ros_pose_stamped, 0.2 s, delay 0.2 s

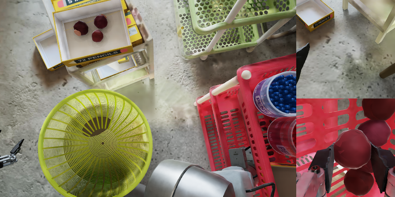R 302 -620 305, 6 -64 -77, 17 -75 64, 35. L 409 307 407, 76 -27 -59, -30 -95 5, 92. Camera 441 -205 1160, 14 3 -99, 1 -100 -3
right_pose: {position: {x: 0.3022, y: -0.6202, z: 0.3047}, orientation: {x: 0.935, y: 0.092, z: 0.000, w: 0.342}}
right_gripper: {position: 0.0351}
left_pose: {position: {x: 0.4092, y: 0.3071, z: 0.4067}, orientation: {x: 0.882, y: -0.122, z: 0.445, w: 0.090}}
left_gripper: {position: 0.0922}

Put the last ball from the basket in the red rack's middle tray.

right_pose: {position: {x: 0.3014, y: -0.6207, z: 0.3045}, orientation: {x: 0.935, y: 0.094, z: -0.002, w: 0.343}}
right_gripper: {position: 0.0504}
